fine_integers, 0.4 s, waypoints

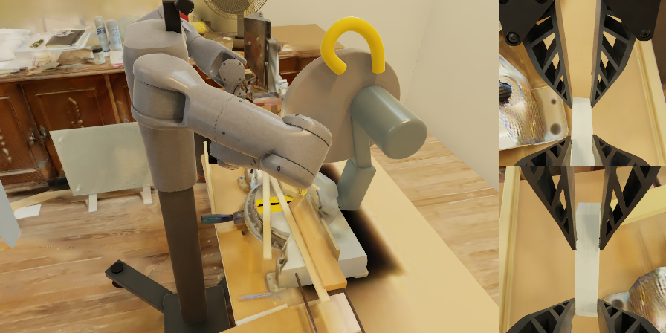R 174 68 88, 13 68 -72, 98 -19 0, 11. L 181 105 113, -7 -36 -93, -98 20 0, 11. Camera 24 -890 793, 17 79 -59, 98 -21 0
17397,6840,8796,-19607,-16259,-7854,1118,18107,10530,11344,17961,-21895,3389,1130

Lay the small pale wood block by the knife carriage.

17381,6823,8776,-19609,-16264,-7846,2398,18112,10523,11246,17970,-21890,3416,0
